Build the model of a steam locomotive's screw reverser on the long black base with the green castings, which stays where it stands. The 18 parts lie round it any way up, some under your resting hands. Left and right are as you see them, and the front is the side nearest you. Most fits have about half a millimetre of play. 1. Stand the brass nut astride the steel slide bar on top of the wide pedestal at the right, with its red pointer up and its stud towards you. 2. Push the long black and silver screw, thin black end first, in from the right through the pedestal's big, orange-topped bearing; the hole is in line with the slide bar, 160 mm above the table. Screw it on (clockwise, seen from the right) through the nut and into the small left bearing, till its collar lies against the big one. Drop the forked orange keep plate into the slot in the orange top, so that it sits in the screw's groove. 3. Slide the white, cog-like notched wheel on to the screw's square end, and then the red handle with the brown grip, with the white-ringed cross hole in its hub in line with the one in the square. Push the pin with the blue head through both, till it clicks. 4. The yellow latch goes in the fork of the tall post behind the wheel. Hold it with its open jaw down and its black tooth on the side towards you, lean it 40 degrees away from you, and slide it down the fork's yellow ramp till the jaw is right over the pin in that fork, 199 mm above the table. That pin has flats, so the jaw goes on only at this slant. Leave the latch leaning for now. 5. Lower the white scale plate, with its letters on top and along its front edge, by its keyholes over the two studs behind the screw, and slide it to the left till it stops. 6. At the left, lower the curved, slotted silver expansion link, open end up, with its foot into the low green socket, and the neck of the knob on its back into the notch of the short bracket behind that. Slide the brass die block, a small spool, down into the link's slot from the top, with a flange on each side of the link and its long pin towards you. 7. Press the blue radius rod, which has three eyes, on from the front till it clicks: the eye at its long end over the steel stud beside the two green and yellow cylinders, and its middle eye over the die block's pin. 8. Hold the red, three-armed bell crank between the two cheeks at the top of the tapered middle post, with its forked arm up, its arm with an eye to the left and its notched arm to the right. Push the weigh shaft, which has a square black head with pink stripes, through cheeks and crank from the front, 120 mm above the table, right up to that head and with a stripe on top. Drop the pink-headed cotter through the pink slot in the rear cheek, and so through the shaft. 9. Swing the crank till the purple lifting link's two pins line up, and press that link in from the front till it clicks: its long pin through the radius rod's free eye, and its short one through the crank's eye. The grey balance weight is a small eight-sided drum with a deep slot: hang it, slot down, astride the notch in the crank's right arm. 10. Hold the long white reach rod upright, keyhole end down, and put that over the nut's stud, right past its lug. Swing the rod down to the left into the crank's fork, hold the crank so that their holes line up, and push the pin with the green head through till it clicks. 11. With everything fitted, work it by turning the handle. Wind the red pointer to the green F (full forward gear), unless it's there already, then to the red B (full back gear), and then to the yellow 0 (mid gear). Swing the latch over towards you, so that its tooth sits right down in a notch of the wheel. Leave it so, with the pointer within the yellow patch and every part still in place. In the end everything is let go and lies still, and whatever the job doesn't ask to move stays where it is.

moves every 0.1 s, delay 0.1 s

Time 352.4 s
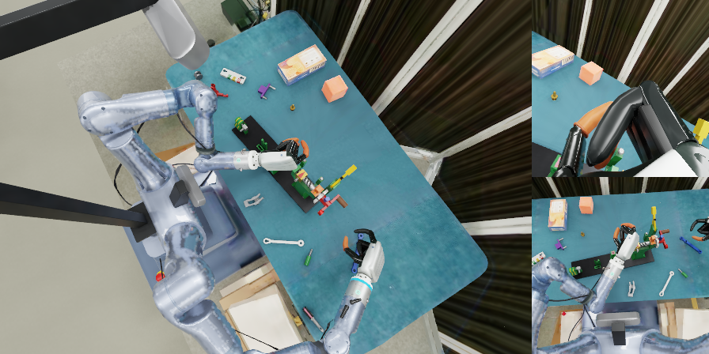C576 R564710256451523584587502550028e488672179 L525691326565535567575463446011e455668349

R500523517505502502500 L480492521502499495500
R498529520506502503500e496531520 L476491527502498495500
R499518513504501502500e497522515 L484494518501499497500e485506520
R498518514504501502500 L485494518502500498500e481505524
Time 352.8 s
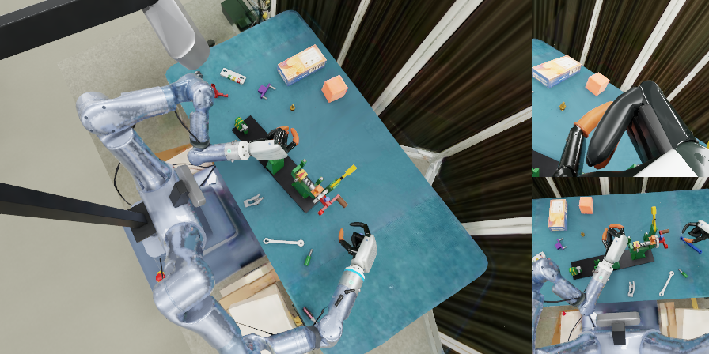C576 R564720262453516587588502548028e487681185 L517688335566529569574460446011e452669354

R498522518505502501500 L480493522502500497500
R496527521506502503500 L476492527503499497500
R498516514505502502500 L484494518502500498500e481501521
R498515515505502502500 L485494518503500499500e476499525
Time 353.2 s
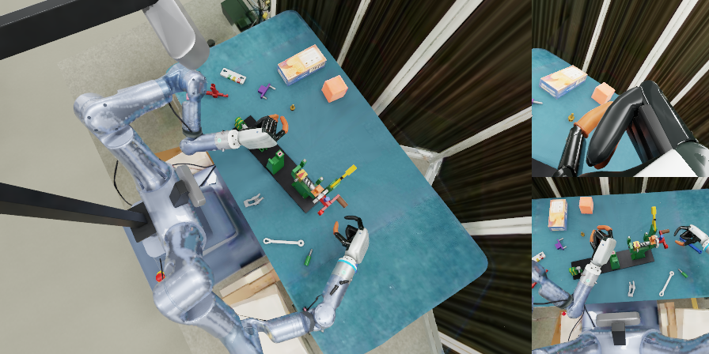C576 R563729269454510588589501546028e486689192 L509685343567525570573459445011e445669363

R498521518505502502500 L480494523504501500500
R495526522505501503500 L476493527504501500500
R497515515504501502500 L484495518
R496514516503501502500 L484495518502501501500e472492521
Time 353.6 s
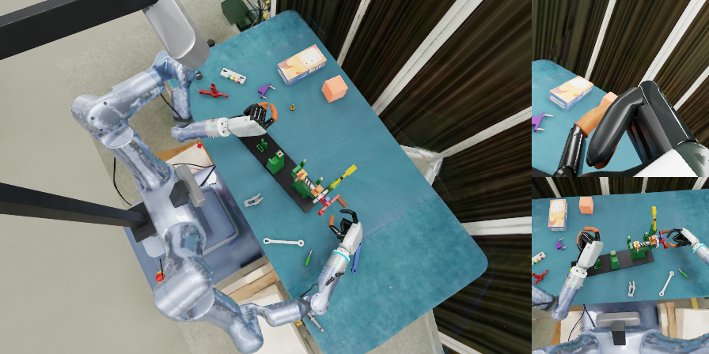C576 R561738275456504590590500544028e485695199 L502683352568521570572461443011e436666373

R495519519 L479494523503502502500e464485527
R492524524502500501500 L476493528504501502500
R496514516 L484495518503501502500
R494506517 L484495518503502503500
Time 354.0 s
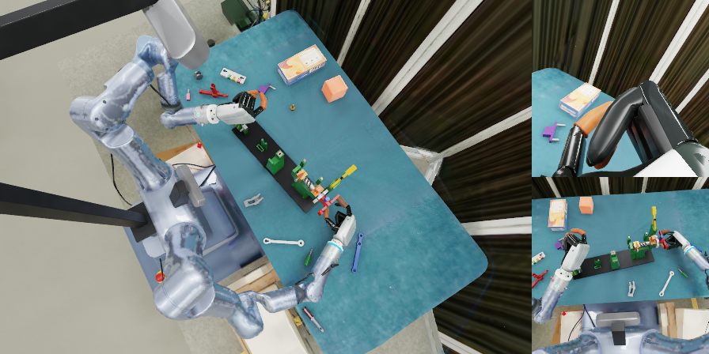C576 R559746282456502590590500544028e485699206 L494680361569520569571464439011e425660381

R492504521 L479495523503503505500e469473516
R488506527 L475494528504502506500e464469515
R491504518 L483496519503501504500
R494502513 L484496518502501505500
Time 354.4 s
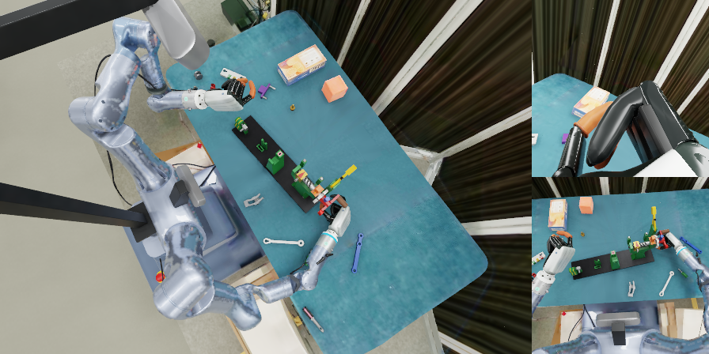C576 R556748291456501590590500544028e483701210 L486679370570523568571471436011e415650386

R495501512 L479495523502503507500
R493501514e498500497 L475494528503503508500
R493500511e501498495 L483495519503502506500e479474501
R492500508 L483495519502501507500e479473498
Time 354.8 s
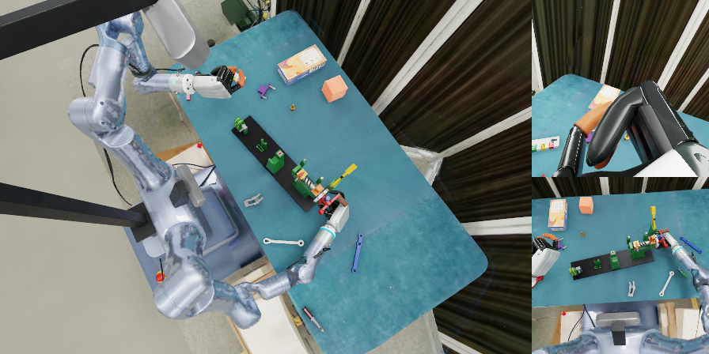C576 R556748294459501591591500541028e482702210 L478677378571529565571479433011e409638387

R492500506 L479496523501502510500
R492500506 L476495528502502511500
R492500506 L484496519502502507500
R492500506 L486496516501502506500
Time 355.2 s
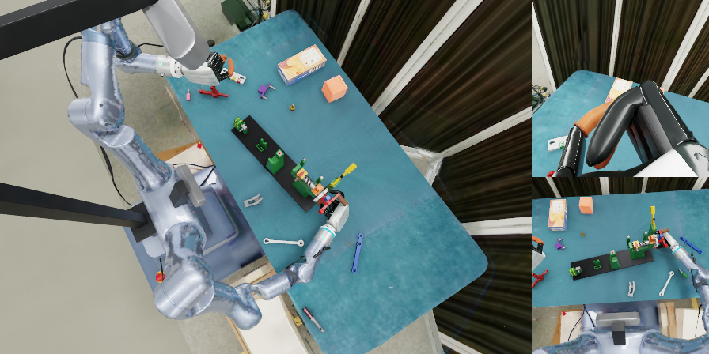C576 R556748294459501591591500541028e482701210 L470676387568538563571488430011e402626385

R492500506e503497495 L485498515499502508500
R492500506e504496494 L486497516501501507500e488483493
R492500506 L490498512500501506500e489487494
R492500506 L491499510500501505500
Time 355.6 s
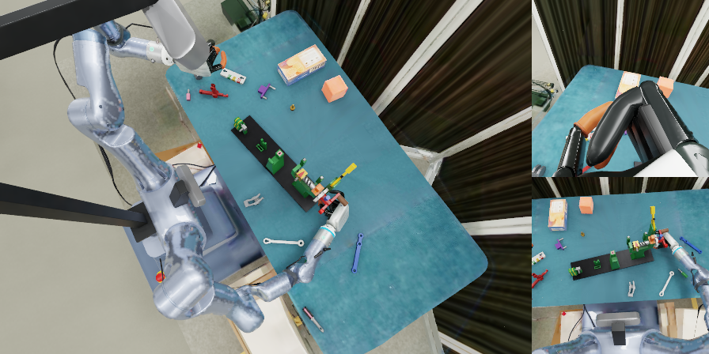C576 R556748294459501591591500541028e483700208 L465675393566546560570494429011e399620383

R492500506 L495498506
R492500506 L495499505501500502500
R492500506 L495500505500500503500
R492500506 L494500506499500503500
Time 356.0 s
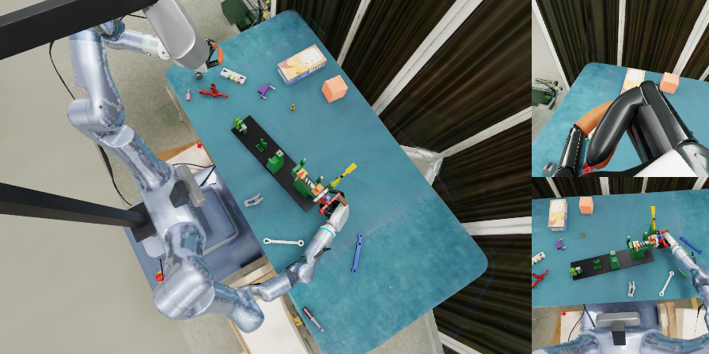C576 R556748294459501591591500541028e483700208 L463675396564549560569497428011e398617382

R492500506 L495500506500501503500
R492500506e503497496 L495500505500501503500
R492500506e504497495 L496500504
R492500506 L498499502
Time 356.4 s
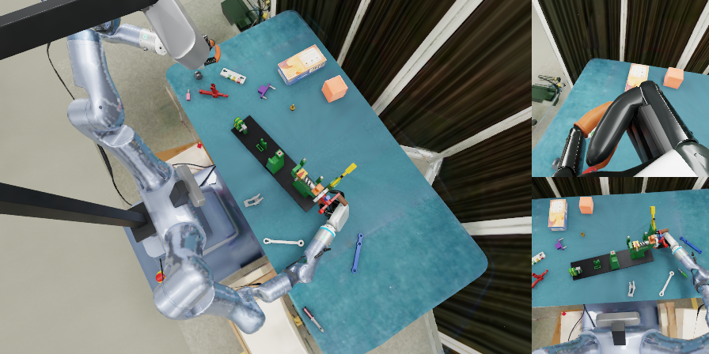C576 R556748294459501591591500541028e484700207 L461675398562552559569499428011e397616381

R492500506 Le495497498
R492500506 Le495498498
R492500506
R492500506
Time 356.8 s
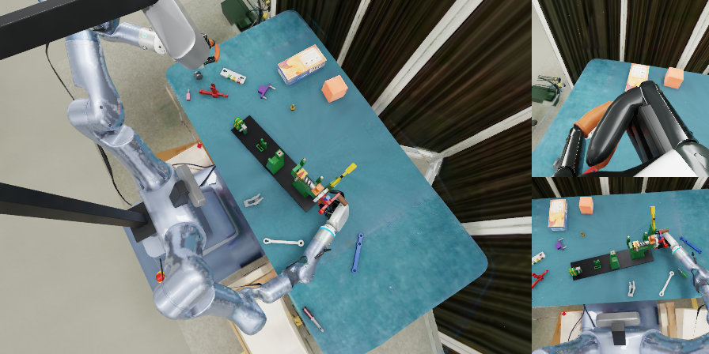C576 R556748294459501591591500541028e484699207 L460675398562552559569499428011e396616381

R492500506
R492500506
R492500506
R497498501500499500500
R501496497
R502496498500500500500
R502487499
